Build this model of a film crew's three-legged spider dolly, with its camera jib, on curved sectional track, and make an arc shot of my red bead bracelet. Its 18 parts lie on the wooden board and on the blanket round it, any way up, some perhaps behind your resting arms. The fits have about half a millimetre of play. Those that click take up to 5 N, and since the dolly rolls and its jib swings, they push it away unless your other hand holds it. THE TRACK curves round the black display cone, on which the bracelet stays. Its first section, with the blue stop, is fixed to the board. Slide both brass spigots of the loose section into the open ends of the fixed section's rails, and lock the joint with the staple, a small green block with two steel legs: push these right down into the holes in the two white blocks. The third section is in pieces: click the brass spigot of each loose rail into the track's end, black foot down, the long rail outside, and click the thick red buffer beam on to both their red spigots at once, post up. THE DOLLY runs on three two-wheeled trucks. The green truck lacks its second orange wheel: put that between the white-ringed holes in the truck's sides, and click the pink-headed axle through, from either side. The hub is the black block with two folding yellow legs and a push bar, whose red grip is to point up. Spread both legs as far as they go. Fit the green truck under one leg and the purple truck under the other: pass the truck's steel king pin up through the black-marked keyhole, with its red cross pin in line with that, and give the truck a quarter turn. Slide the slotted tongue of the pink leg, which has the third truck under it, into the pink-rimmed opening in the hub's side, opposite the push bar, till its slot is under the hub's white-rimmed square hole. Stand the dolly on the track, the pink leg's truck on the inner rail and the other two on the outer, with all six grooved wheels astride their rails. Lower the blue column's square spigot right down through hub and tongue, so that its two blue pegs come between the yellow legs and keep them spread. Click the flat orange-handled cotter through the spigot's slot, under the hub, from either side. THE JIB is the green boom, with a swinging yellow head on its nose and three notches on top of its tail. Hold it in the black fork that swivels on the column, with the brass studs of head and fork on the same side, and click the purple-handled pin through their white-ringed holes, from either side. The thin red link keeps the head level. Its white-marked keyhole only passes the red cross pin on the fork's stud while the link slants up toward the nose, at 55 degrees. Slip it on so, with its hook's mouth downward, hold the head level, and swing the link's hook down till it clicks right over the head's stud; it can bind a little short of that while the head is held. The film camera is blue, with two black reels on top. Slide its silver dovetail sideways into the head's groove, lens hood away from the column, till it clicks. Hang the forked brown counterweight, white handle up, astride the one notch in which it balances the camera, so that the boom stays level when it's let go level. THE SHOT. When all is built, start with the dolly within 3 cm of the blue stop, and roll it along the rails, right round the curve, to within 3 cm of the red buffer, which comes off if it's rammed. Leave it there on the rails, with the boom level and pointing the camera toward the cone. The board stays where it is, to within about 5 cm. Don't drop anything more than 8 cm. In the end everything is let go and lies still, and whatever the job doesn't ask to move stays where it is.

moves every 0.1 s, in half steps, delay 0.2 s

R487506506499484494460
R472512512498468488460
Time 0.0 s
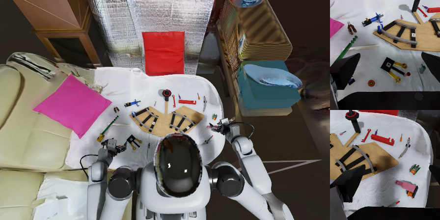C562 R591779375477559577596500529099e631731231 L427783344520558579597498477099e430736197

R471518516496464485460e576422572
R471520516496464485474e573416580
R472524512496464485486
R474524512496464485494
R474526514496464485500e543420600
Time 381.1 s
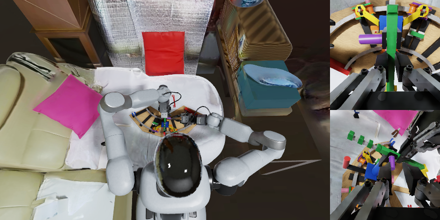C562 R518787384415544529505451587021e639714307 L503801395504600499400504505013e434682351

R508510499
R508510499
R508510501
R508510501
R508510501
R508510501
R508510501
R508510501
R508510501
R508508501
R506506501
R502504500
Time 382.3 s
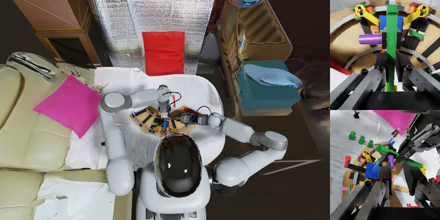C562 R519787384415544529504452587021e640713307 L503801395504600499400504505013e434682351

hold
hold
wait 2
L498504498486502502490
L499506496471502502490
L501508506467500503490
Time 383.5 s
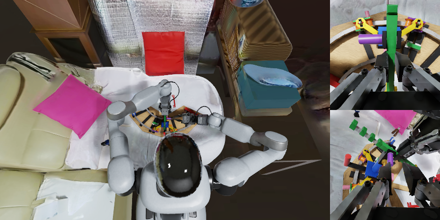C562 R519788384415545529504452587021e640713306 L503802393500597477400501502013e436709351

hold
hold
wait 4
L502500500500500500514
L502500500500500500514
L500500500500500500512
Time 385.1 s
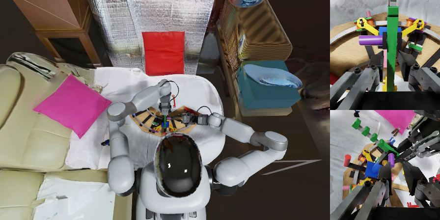C562 R519788384415545529504452587021e640713306 L502802394500598481400500501026e434709350

L513440492535506495500e445430489
L510464489521504497500e472442496
L501484494506504501500
L499502496
hold
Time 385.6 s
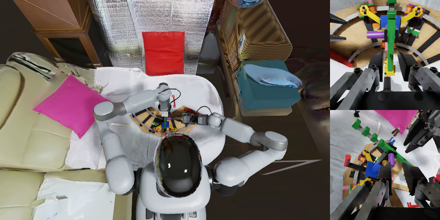C562 R519788384415545529504452587021e640713306 L503791393503600503400503503026e423701347

hold
hold
R501506518494512499522 L480476499
R505512535488524500522 L462452500
R500508528490520500515 L467452505e475440490
R498506528490520500500 L465458501e476434488
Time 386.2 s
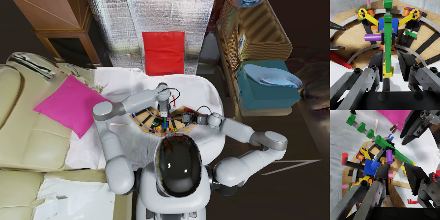C562 R520790388419547534512456589039e639714307 L499787393502600502400502502026e420698346

R498508536488526502500 L450458498
R498506528490520502500 L455466501
R497512530488522500500 L484484500e495456493
R501518545486530500500 L500496498e508454499
R499522546484532502500 L498496502
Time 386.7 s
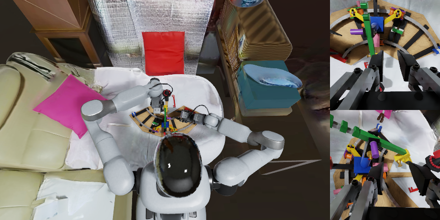C562 R521794396427552545530465589043e637717309 L491779393503600502400503502026e414687343

R503528547484534502500e478536513
R504530551484534502500e474542514
R503530549482534501500 Le510472502
R504530553484534500500 Le510466502
R504530553484534500500
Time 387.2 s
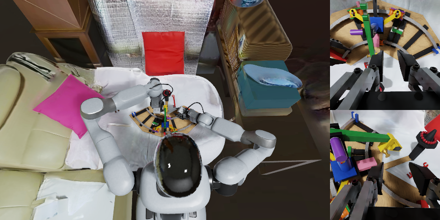C562 R522802408443560556557479580043e631724314 L491779393503600502400503502026e415682343

R504534551484534502500
R506534554484534502500
R508538552482534499500
R508538554484534500500 Le508482501
R508540554484536502500 Le508480501
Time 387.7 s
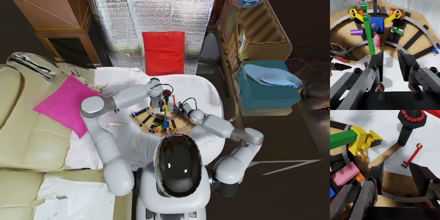C562 R523812421462570560579490561043e619733321 L490778393502600502400502503026e416678343

R508542552482536501500
R508544554482536499500e434510544
R510544556484536500500e430502548
R514544553486532498500
R514542543488528498500
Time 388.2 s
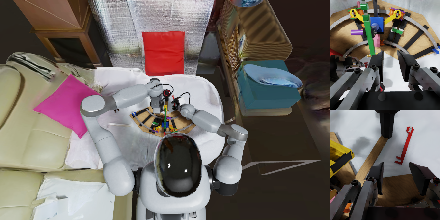C562 R523824434482580557595499532043e602740330 L490778393502600502400502503026e417676343

R513534536490522498500
R508518524494512501500e472484526
R509514520494512501500e478478527
R511514522496512497500 Le506490501
R505514519496510499500 Le506488501
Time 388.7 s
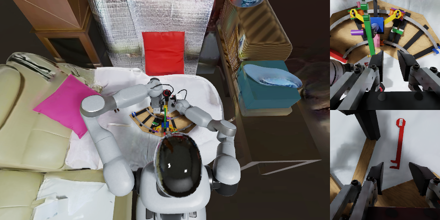C562 R525831440489584553598501518043e591740336 L491778393502600502400502503026e417676343

R504514513496510499500
R506508513496508499500e481484517
R500506512498506502500e483478520
R505504517498506500500
R506508511498506500500
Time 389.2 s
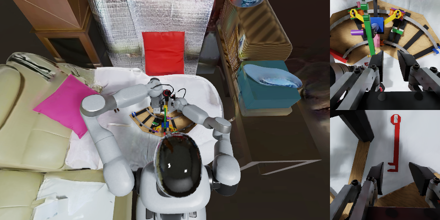C562 R525834443493586551599501511043e584738339 L491778393502600502400502503026e417675343

R502508510498506500500
R501504508
R499498504e495490507
R501496504e501490506
R503496505
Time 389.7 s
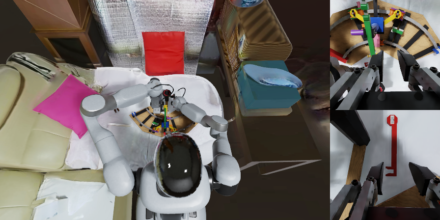C562 R525836444496587549600501508043e581737341 L491778393502600502400502503026e417675343

hold
hold
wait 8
R499518504500500498475
R497532508500500498475
R499536506501502496482
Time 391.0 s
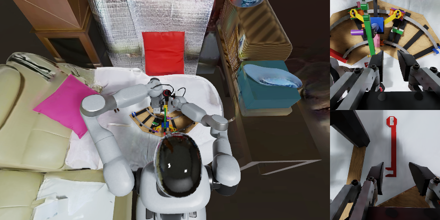C562 R525836446496587550600501508036e580736342 L491778393502600502400502503026e417675343

R507532507501502496495
R507526507
R507522507
R505520507
R503518505
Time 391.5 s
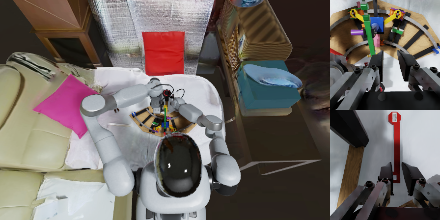C562 R525843448497586550600499507018e573738342 L491778393502600502400502503026e417675343

R506512503
R506512503
R503514505e479492507
R501512504e481492505
R508506503501500496481
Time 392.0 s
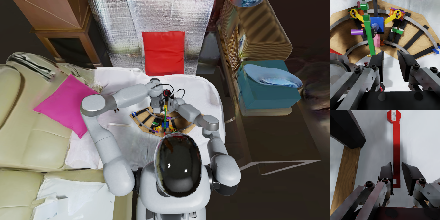C562 R524846449496586550600500507018e569738342 L491778393502600502400502503026e417675343

R508506499500500498481
R507506497500500498489
R505504497498500498490
R503504496498500500490
R505504497500500500490
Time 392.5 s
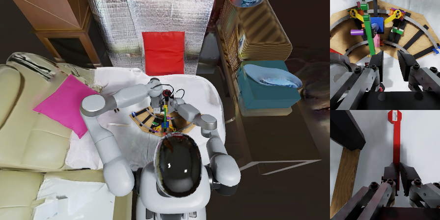C562 R524846450497586551600499507010e567737343 L491778393502600502400502503026e417675343

R503504496
R503506496
R501504496
R501504496
R501504496
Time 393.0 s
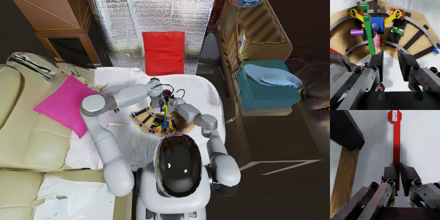C562 R525846450497586551600499507010e568737343 L491778393502600502400502503026e417675343

R501504496
R501504496
R501504496
R501504496
R500504498
R500504498
R500504498
R501504496
R501504496
R500486498
R500468498
R498454502
R493448505
R491468503
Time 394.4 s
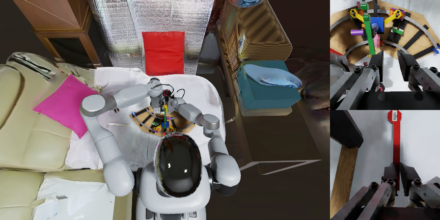C562 R526841449498586550600498507010e572736343 L491778393502600502400502503026e417675343

R493486503
R498496502
hold
hold
hold
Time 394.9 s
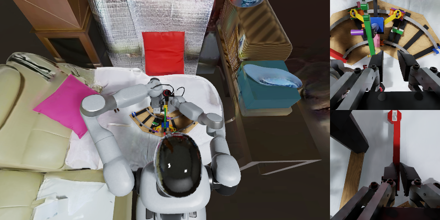C562 R525838449497586551600499507010e578734343 L491778393502600502400502503026e417675343

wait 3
R526468476500514500490
R552436453500528500490
R552424441501530504490
R536430435501528506490
R536452437501526504490
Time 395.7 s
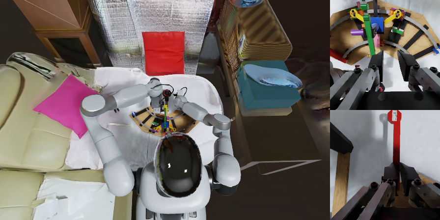C562 R538827441508586550599498487010e589734340 L491778393502600502400502503026e417675343

R535470445502524502490
R535482447502522502490
R540486450502522502490
R544488448502524502490
R544490448502524502490
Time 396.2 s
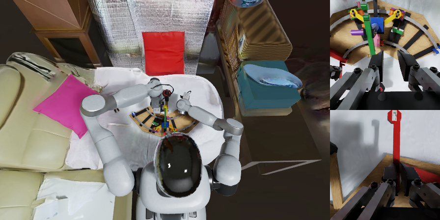C562 R550819427519586548593500464010e603736333 L491778393502600502400502503026e417675343

R542498448500524502490
R545506446500526502490
R544508448502526502490
R546514448502524502490
R548516449500524502490
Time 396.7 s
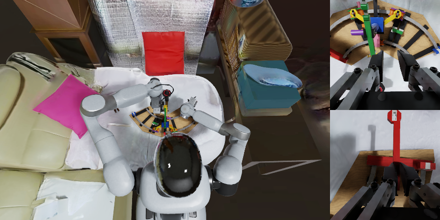C562 R562819416528585544583501444010e610737327 L491778393502600502400502503026e417675343

R549516447500526502490
R544526452500524502490
R541538456500522502490
R543544456500522500490
R541548458500520500490
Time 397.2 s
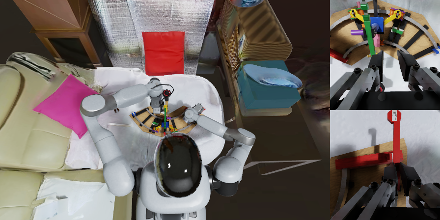C562 R574825404535586537569503428010e615740320 L491778393502600502400502503026e417675343

R536552463500518500490
R533548471500514500490e505504491
R528538476500512500490e505498497
R518522487500506498490
R509522491500504498490
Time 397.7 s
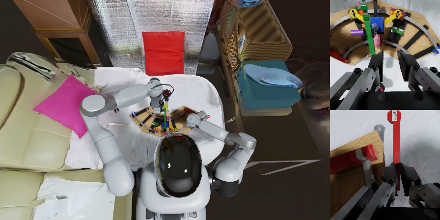C562 R582836396540586532557504418010e617742316 L491778393502600502400502503026e417675343

R507526491
R507526491500504500490
R507522493
R505518495e499496506
R505518495500502500490e499494508
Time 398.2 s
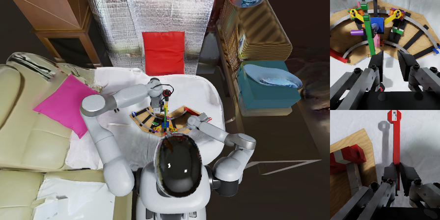C562 R584841394541586530554504416010e616743315 L491778393502600502400502503026e417675343

R507514497
R507516495500504500490
R503514496
R501508496
hold
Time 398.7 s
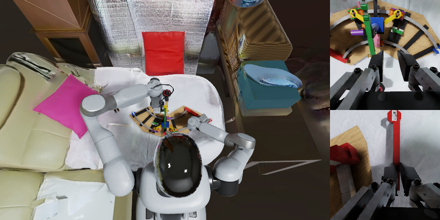C562 R586844393542586529553503415010e616743316 L491778393502600502400502503026e417675343

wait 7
R500508500
R500514500
R502514500
R504512501
R504514501
